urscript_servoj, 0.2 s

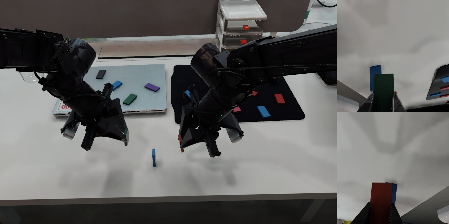R joints 35 105 73 -37 -22 120, 297 -9 67, 4 50 -86, -98 -12 -12, 19. L joints -16 98 69 -50 29 -95, 311 126 85, 1 -51 -86, 97 -19 12, 20. Camera -100 35 520, 74 -2 -68, -5 -100 -3
servoj([0.6054, 1.8243, 1.2674, -0.6371, -0.3774, 2.1022]) # right
rq_move(197) # right
servoj([-0.2766, 1.7113, 1.2087, -0.8643, 0.5087, -1.6654]) # left
rq_move(197) # left

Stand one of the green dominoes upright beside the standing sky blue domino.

servoj([0.6131, 1.8245, 1.2342, -0.5789, -0.4065, 2.2054]) # right
rq_move(255) # right
servoj([-0.2760, 1.6955, 1.1573, -0.8329, 0.5550, -1.7431]) # left
rq_move(255) # left
